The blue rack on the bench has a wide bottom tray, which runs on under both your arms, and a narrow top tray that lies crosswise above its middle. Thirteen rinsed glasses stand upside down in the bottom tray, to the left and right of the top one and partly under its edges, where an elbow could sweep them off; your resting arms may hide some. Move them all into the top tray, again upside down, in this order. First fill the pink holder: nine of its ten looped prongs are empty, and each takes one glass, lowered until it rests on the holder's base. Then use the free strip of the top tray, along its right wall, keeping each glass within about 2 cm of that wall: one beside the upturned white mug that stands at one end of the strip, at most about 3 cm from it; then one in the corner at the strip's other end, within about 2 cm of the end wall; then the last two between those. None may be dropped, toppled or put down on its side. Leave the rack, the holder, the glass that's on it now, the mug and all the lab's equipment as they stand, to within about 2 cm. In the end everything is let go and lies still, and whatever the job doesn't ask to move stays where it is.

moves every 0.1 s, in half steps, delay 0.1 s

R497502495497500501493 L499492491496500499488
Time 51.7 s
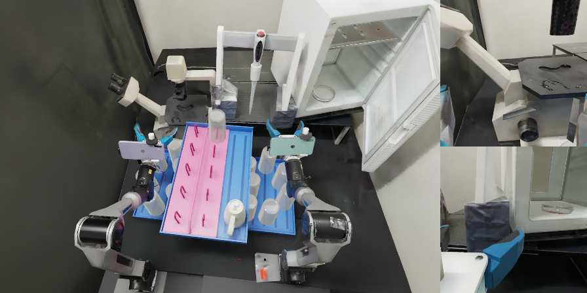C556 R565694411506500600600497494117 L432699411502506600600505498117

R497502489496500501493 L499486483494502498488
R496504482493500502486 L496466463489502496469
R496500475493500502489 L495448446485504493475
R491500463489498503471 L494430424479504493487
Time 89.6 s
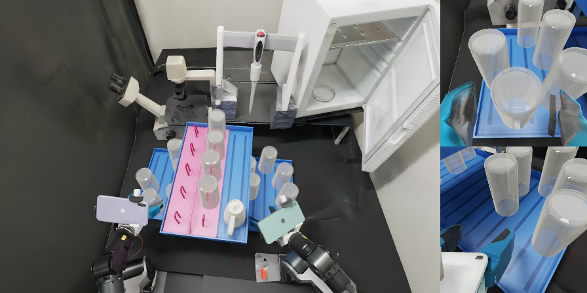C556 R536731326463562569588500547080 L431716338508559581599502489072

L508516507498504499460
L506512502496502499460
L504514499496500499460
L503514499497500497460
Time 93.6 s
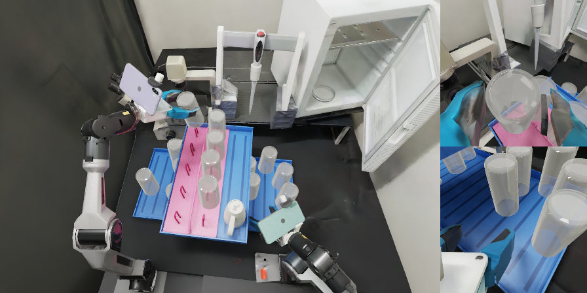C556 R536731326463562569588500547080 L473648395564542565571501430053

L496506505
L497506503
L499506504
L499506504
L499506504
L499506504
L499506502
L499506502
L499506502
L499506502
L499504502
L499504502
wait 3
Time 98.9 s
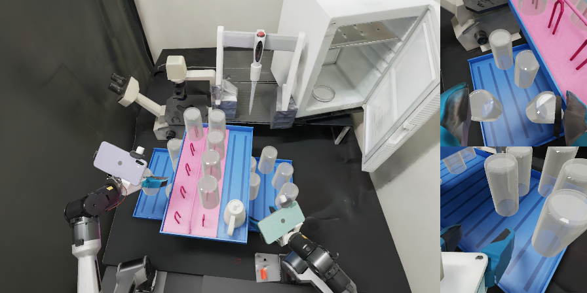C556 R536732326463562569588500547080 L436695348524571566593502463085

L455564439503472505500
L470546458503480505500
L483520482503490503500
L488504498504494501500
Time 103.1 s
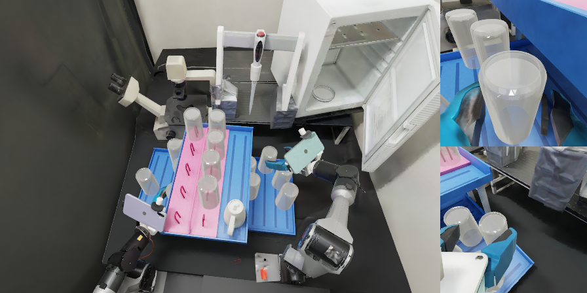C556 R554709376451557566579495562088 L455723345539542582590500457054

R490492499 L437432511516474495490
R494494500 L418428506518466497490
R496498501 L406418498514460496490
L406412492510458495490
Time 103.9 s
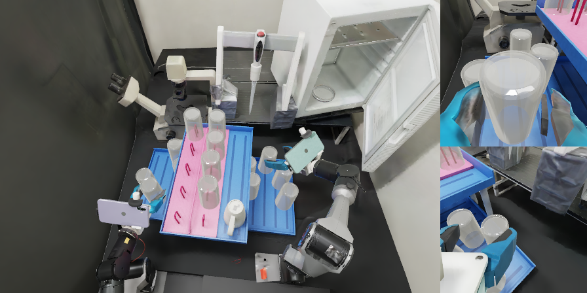C556 R553708376450556566578497562088 L434704343512540591599496488054

L519336538509510499490
L534336551513518506490
L549342567516524509490
L557342576518526510490
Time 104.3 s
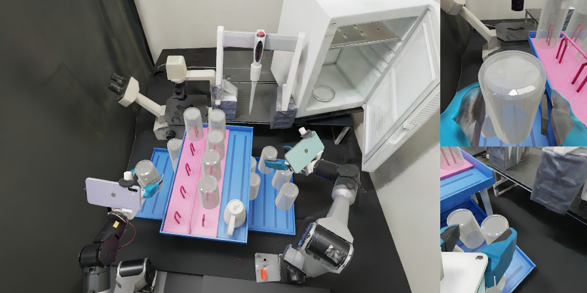C556 R553707376450556566578497562088 L439682350521541589598498478054

L567344583520526503490
L578342587522526497490
L594354584520528490490
L603364583517528487490
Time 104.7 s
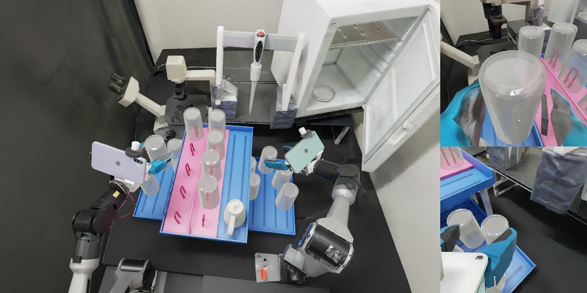C556 R553707376450556566578497562088 L451665365534539586593501463054

L606404573511530491490
L604432562508530496490
L584464540506526502490
L565484526503522505490
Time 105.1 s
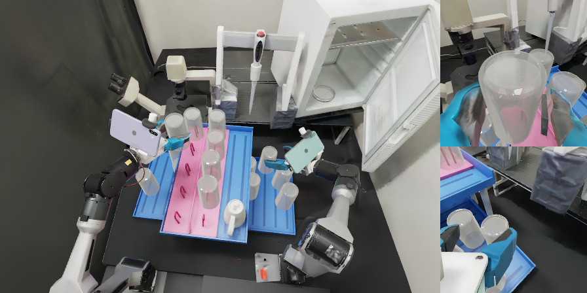C556 R553707376450556566578497562088 L468659377548540578586499448054

L537480508504512501490
L519466500507506498490
L506454496510502495490
L503448497512500496490
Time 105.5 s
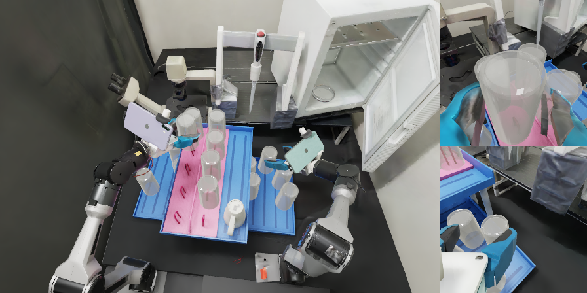C556 R553707376450556566578497562088 L472663378551544574582500443054

L501450498513500494490
L501452498511500493490
L501458498510498495490
L496464499509498497490
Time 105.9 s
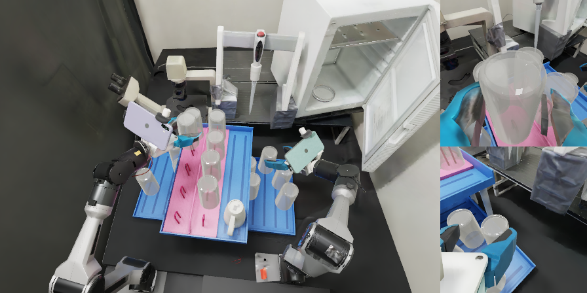C556 R553707376450556566578497562088 L473660378552542574582500443054

L496474501507498498490
L496484501
L497494501
hold
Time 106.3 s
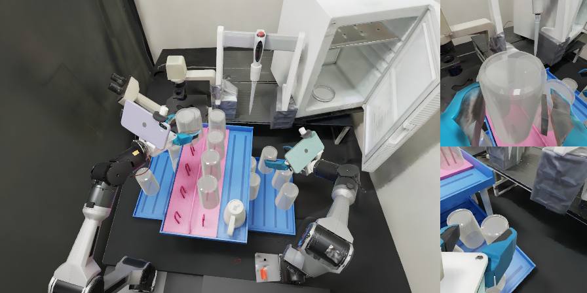C556 R553707376450556566578497562088 L473657378552539576582501443054

hold
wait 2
R499506510501498503500 L498516493497500501490
R496514520503496505500 L498530487496500501490
R490528537506492508500 L498560487494498500490
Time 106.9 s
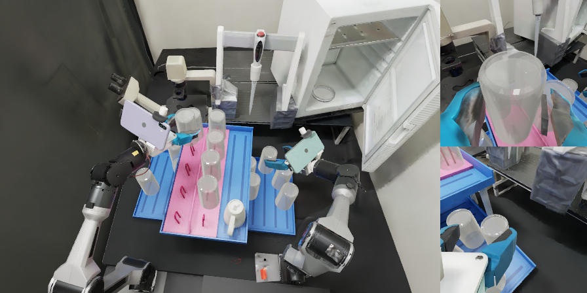C556 R553709377448555565578499563088 L472657377552539576582501443054

R483538551509490509500 L501586490493498502490
R481542551508494507500 L504594493494498500490
R481544544506496502500 L506588496
R482536528 L505568497
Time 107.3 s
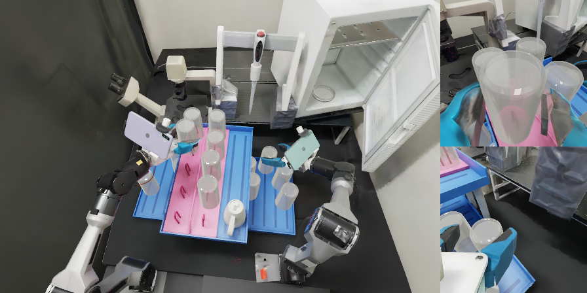C556 R550714385443550565575500566088 L472671376550542576583500445054

R484532516 L506552500
R489522507500500500460 L507540498500500500490
R494514500498500499460 L508534496
R497510497498500499460 L508524496498500499520
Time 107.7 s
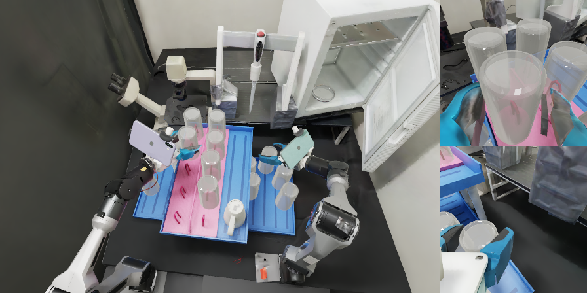C556 R548717388442550565575499567057 L472678376550541576584500445054

R499510496498500499460 L503516497498500499521
R499510496498500499460 L503514497496500499517
R499510496498500499460 L507528492491502501500
R499510496 L510538489489504503500
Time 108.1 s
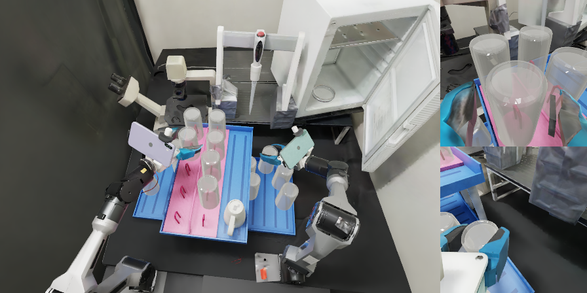C556 R548717388442550565574499567057 L471675377549537579585502447072

R499510496 L510538489489504503500
R499508496 L509536491489504503500
R499508496 L509534491491504503500
R499508497 L506530494491502501500
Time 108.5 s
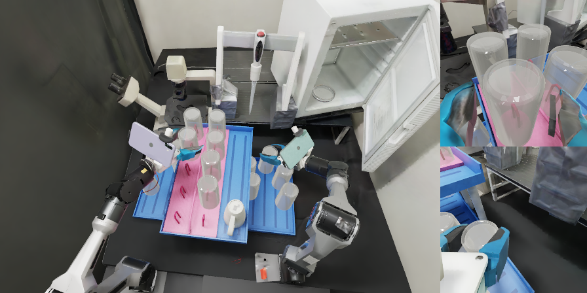C556 R548717388442550565574499567057 L472676376550539577584501446072

R496480499501502504490 L503522497493502502500
R494452500504502508490 L500514500
R494446500504502506490 L492502491
R492440499507500504490 L482492484
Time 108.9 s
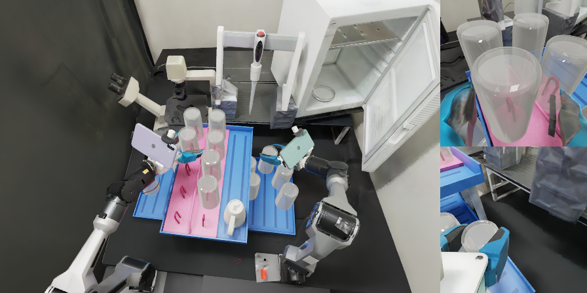C556 R548717387443550565575501566057 L473680375551542575583499444072

R491432501510498501490 L467480466501494496500
R490424505515498501490 L453468451502490494500
R489404503517502499490 L433462442501478485508
R487386502518504497490 L416464441498466480508
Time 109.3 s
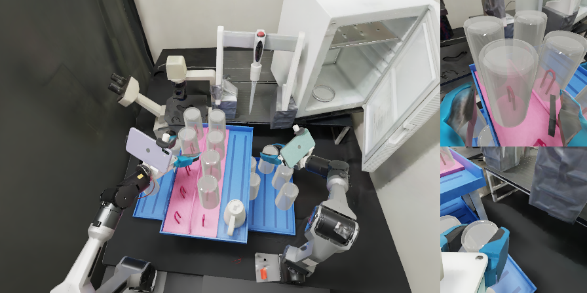C556 R548713387444550566577500564057 L467677368548542577585497448076

R486350491518514497490 L399486448498458487515
R484324484518524496490 L389506455498454493511
R483316469516530497490 L379540460498454506506
R481320456513534500490 L372566460497456516500
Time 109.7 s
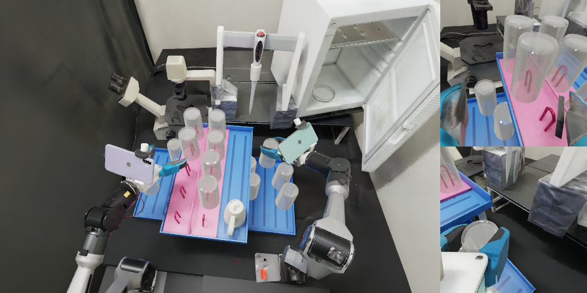C556 R546694384453548574583494556057 L451678360531541586595492469090

R476332433508532503490 L378588462494458517500
R471340415508532503490 L387598465493458515500
R465350404509526505490 L408594474493462508500
R461356396510520508490 L422586482494466504500
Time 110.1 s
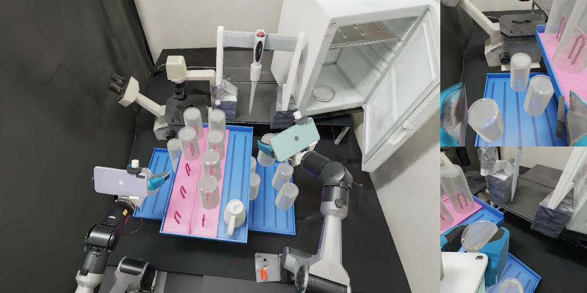C556 R540674371465550580590494543057 L433695354507548587600499493091

R449360386513508513490 L444562492497476501500
R437362372514498515490 L463542498500484500500
R428362360519484519490 L482510504504492499500
R426360355522476522490 L492490506508496501500
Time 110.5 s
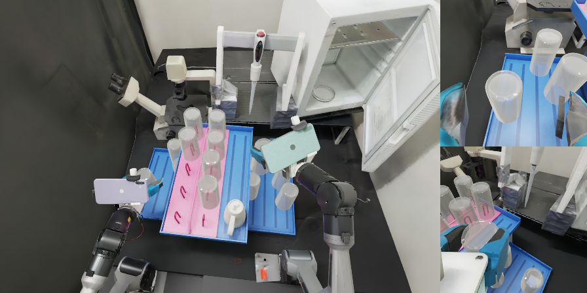C556 R529658352462547580590498544057 L426707352497553585600500504091

R432376368523470520490 L498482506508500501500
R449398401522472518490 L498482506506500500500
R457402401522468522490 L501486504506502500500
R461404403519464525490 L503484503506502500500
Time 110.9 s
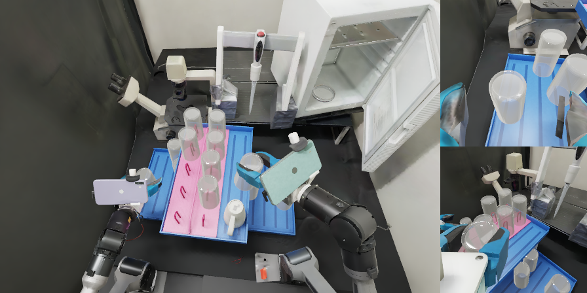C556 R517647332444540573579500561057 L425706353496552586600501504091

R452402398516458528490 L503488503
R442410401508456528490 L502492501
R440422408501458528490 L499494502
R430442426497462522490
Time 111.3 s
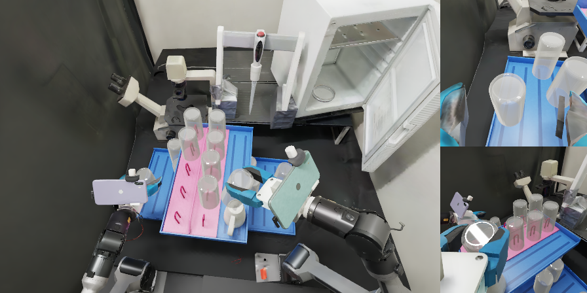C556 R507642316424535555561507579057 L426705353496550587600500504091

R415460438494462517490
R407484463504466508490
R403506476513468500490
R423514491518478496490
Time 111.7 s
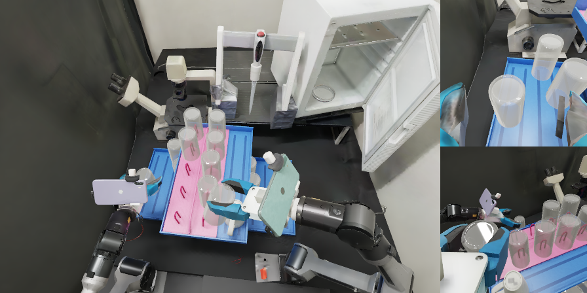C556 R493646308415538537543509590057 L426704353496549587600501504091

R445512501521484494490
R473486510516496503490
R491462514511502510490
R495450509509502516490
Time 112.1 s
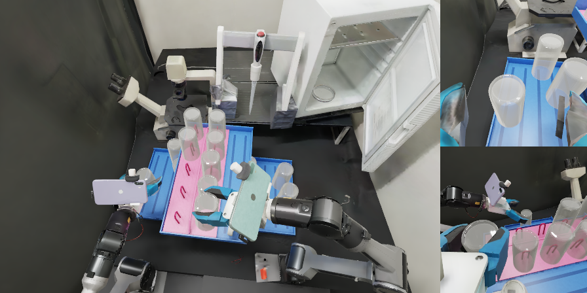C556 R486656307417545532536500593057 L426704353496550587600501504091

R497446508507502517490
R498446506507502517490
R499446504506502515490
R501450504506502515490
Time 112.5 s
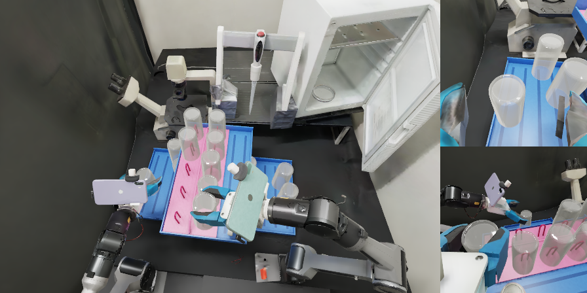C556 R485654308416543533536500593057 L426704353496550587600501504091

R503460503504502512490
R504474501502500507490
R503486499
R503494499
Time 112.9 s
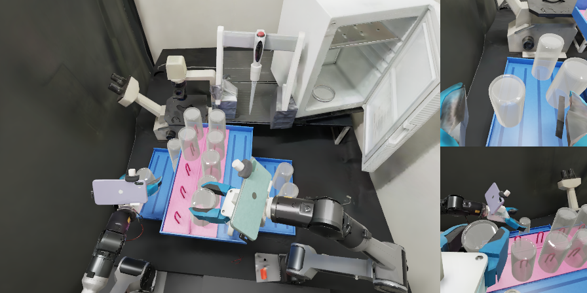C556 R485649309414538535537500593057 L426704353496550587600501504091

R501504496
R501508498
R501508498
R501508498
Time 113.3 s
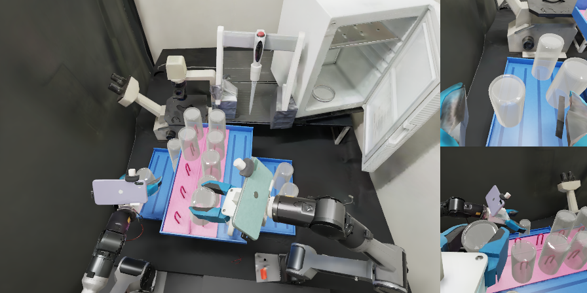C556 R485648308414538534537500593057 L426704353496550587600501504091

R502506501
R501504503
hold
hold
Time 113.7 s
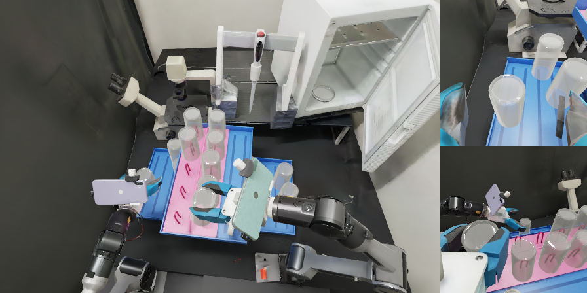C556 R485649308414539534537500593057 L426704353496550587600501504091

hold
hold
R500516500 L496512505500498500500
R500532500501500498490 L492524510498494499500
R500558500 L487548525498492499500
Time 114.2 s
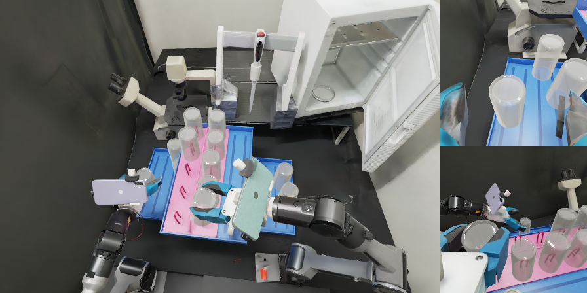C556 R486651308414539534537500593057 L425704353496549587600500504091

R497572501 L481566538496490501500
R497576501 L485568544495496503500
R497574501504500501490 L492556542
R496558501 L499536534
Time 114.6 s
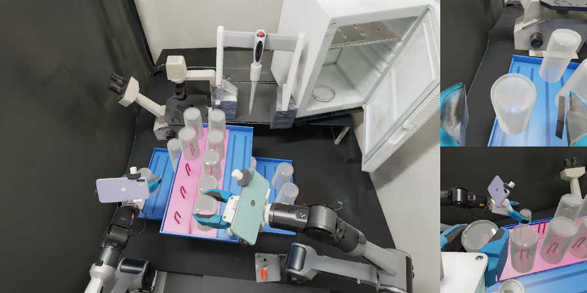C556 R486665308415542534537500593057 L423713360492550586600500509091

R496544501 L502526526
R497530503 L501520515497502501460
R497522501501502503490 L500518506496502501460
R497512501499500502515 L502518501496502501460
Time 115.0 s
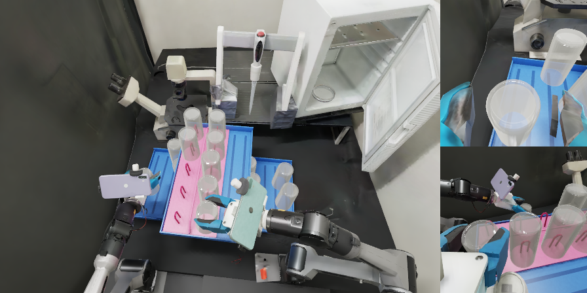C556 R486671308415540534537499593057 L423714363493548587600501508059

R497512501498500499515 L501518498496502501460
R500512500501500498513 L501518498496500501460
R501518498 L501518496496500501460
R503524499 L501518496
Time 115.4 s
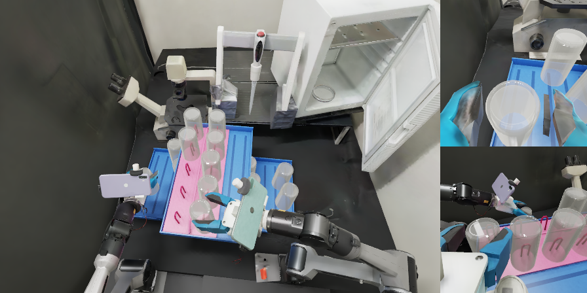C556 R485669308414538534537499593070 L423714363493548587600501507059

R502526501498500493500 L499516496
R502524501497500495500 L499516496
R503518499 L499516496
R503512499 L506486502501502498490
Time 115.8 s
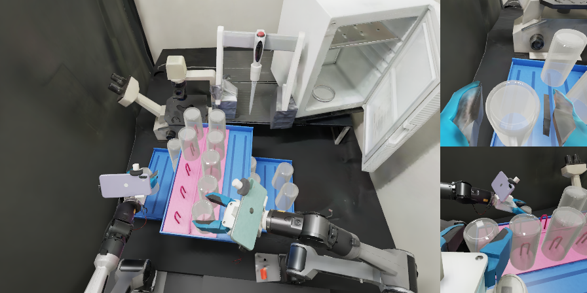C556 R485671308415539534537499593070 L423714364493548587600502507059

R503506499 L514456509507502498490
R512496496 L512448508507502498490
R524488491 L510440508508500496490
R552478484 L511418510511502497490
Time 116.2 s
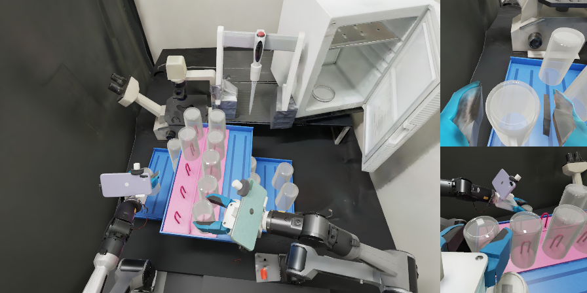C556 R487672308415540534537499593070 L424714363493551586600501507059

R573466482498504499500 L516402509514504496490
R611470490497514501508 L530360510516512497490
R639482500495526503508 L543324510520518498490
R649512516493540502506 L559292507521530501490
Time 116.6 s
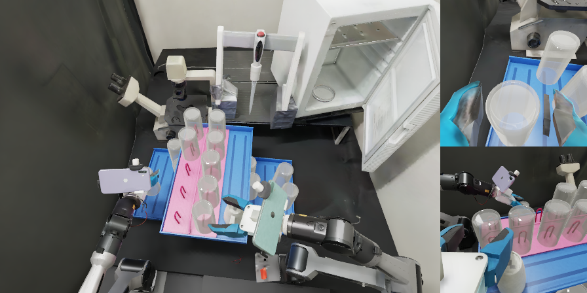C556 R503666305416538539542500591077 L426706363496554584600499505059

R645536525491548501500 L570276500522536503490
R628562532495550496500 L578278492522544505490
R613586535495550490500 L585288486522546505490
R598610547495552484500 L590304482522550505490
